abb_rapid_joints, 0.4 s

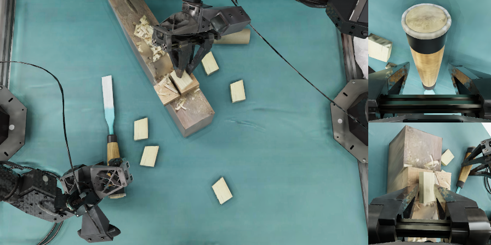R joints -30 32 -15 43 93 -165, 92 -12 151, -72 11 -69, -41 73 54, 20. L joints -36 12 38 39 50 16, -93 161 21, 42 -24 -88, -11 94 -31, 53. Camera -148 1 797, 19 -1 -98, -2 -100 1
T_ROB_R: MoveAbsJ [-30.0,31.7,-14.6,42.8,92.6,-164.7], vmax, fine, tool0;
T_ROB_R: g_MoveTo 20.0;
T_ROB_L: MoveAbsJ [-35.7,12.3,38.1,38.7,49.8,16.1], vmax, fine, tool0;
T_ROB_L: g_MoveTo 53.0;

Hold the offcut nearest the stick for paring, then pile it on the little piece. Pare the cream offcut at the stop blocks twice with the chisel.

T_ROB_R: MoveAbsJ [-32.3,27.3,-12.1,40.7,94.8,-162.7], vmax, fine, tool0;
T_ROB_R: g_MoveTo 20.9;
T_ROB_L: MoveAbsJ [-31.5,8.0,40.9,33.3,42.1,24.5], vmax, fine, tool0;
T_ROB_L: g_MoveTo 53.5;
